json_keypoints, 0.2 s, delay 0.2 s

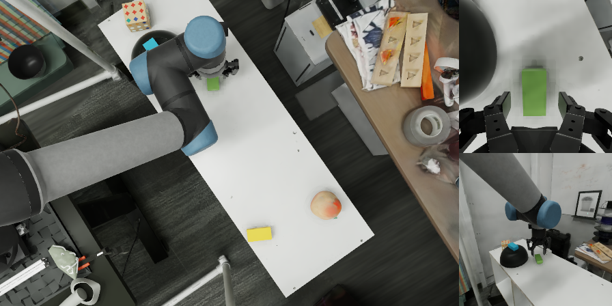R 693 103 53, 0 0 -100, 89 -46 0, 56. Camera 607 -137 1026, 2 4 -100, 86 -50 0
{"arm": {"points": [692.6, 102.0, 173.3, 658.9, 120.0, 53.4, 726.2, 85.0, 53.2]}}

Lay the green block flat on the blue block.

{"arm": {"points": [691.5, 101.8, 147.5, 657.5, 119.6, 27.6, 725.4, 85.1, 27.4]}}
